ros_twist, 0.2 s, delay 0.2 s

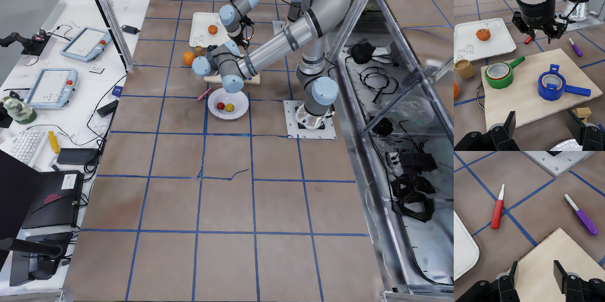R 356 -82 104, -33 -41 -85, -77 64 -1, 48. L 475 165 148, -27 -71 -65, -94 35 0, 66. Camera 462 1122 1000, -2 -48 -88, -100 -1 3

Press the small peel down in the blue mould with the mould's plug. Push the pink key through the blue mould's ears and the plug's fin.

right_twist: {linear: {x: 0.020, y: 0.273, z: 0.007}, angular: {x: 0.50, y: -0.36, z: 0.09}}
right_gripper: {position: 0.048}
left_twist: {linear: {x: 0.154, y: 0.112, z: -0.121}, angular: {x: 0.20, y: -0.13, z: -0.36}}
left_gripper: {position: 0.067}
